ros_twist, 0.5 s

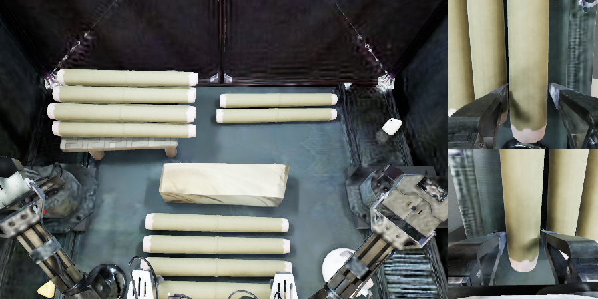R -261 -135 33, 35 5 -94, 94 -4 35, 42. L -254 162 43, 29 -34 -89, -95 1 -31, 48. Camera -303 17 959, 44 -2 -90, -1 -100 2

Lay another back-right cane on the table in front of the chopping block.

right_twist: {linear: {x: 0.000, y: -0.001, z: -0.005}, angular: {x: 0.00, y: 0.00, z: 0.00}}
right_gripper: {position: 0.029}
left_twist: {linear: {x: 0.000, y: -0.001, z: -0.004}, angular: {x: 0.00, y: 0.00, z: 0.00}}
left_gripper: {position: 0.029}
